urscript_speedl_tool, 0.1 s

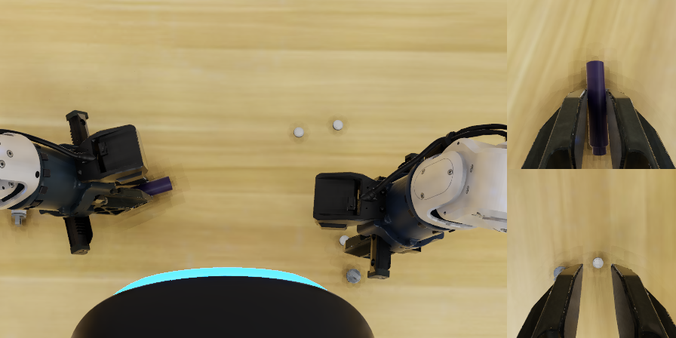R 94 810 196, -38 93 2, 8 1 100, 19. L -87 824 238, 60 78 15, 26 -2 -97, 13. Camera 842, 1 95 30, 100 -1 0

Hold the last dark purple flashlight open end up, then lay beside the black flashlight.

speedl(in_tool([0.000, 0.000, 0.000, 0.00, 0.00, 0.00]), a=5) # right
rq_move(196) # right
speedl(in_tool([0.002, -0.017, 0.010, -0.13, -0.04, 0.19]), a=5) # left
rq_move(255) # left
